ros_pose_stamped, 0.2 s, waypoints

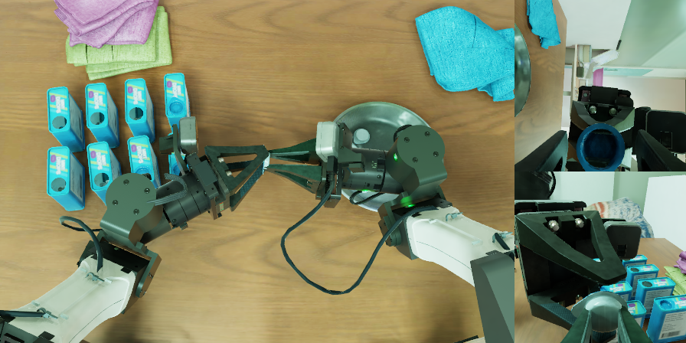R 284 -2 222, 10 100 -1, 99 -10 6, 16. L 285 20 224, 50 -87 -1, 2 0 100, 43. Camera 28 38 915, 33 -2 -94, 0 -100 2
right_pose: {position: {x: 0.2838, y: -0.0022, z: 0.2223}, orientation: {x: -0.510, y: -0.493, z: -0.537, w: 0.457}}
right_gripper: {position: 0.0156}
left_pose: {position: {x: 0.2847, y: 0.0198, z: 0.2237}, orientation: {x: 0.687, y: 0.188, z: 0.175, w: 0.680}}
left_gripper: {position: 0.0430}

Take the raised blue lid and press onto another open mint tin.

right_pose: {position: {x: 0.2843, y: -0.0030, z: 0.2212}, orientation: {x: -0.512, y: -0.491, z: -0.536, w: 0.458}}
right_gripper: {position: 0.0082}
left_pose: {position: {x: 0.2837, y: 0.0209, z: 0.2215}, orientation: {x: 0.684, y: 0.191, z: 0.175, w: 0.681}}
left_gripper: {position: 0.0433}
